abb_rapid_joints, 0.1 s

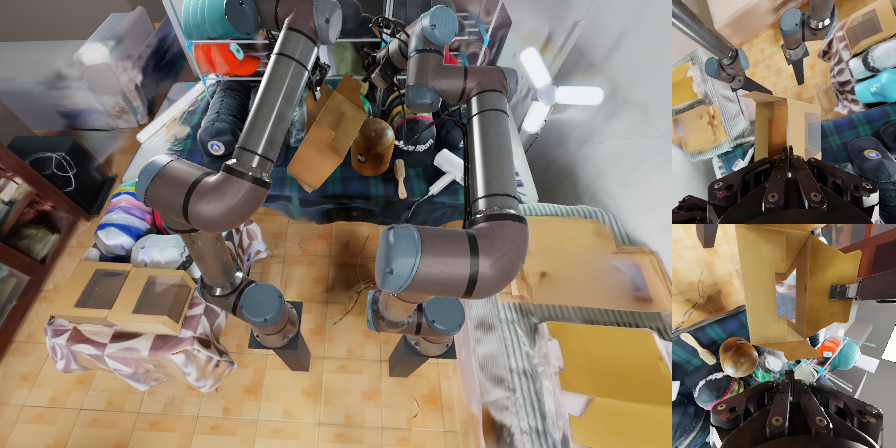R joints 87 -96 85 -114 -61 34, 575 -21 507, 53 44 -72, 26 72 64, 1. L joints 67 -82 52 -61 -102 -2, 492 121 508, -6 -21 -98, 34 91 -22, 3. Camera -280 6 1073, 53 5 -85, 5 -100 -3
T_ROB_R: MoveAbsJ [86.7,-95.6,85.0,-114.4,-61.3,34.1], vmax, fine, tool0;
T_ROB_R: g_MoveTo 0.7;
T_ROB_L: MoveAbsJ [66.8,-82.3,52.1,-60.9,-102.5,-2.2], vmax, fine, tool0;
T_ROB_L: g_MoveTo 2.8;

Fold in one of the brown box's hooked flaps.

T_ROB_R: MoveAbsJ [88.9,-95.1,85.6,-116.6,-62.6,36.1], vmax, fine, tool0;
T_ROB_R: g_MoveTo 0.3;
T_ROB_L: g_MoveTo 0.1;
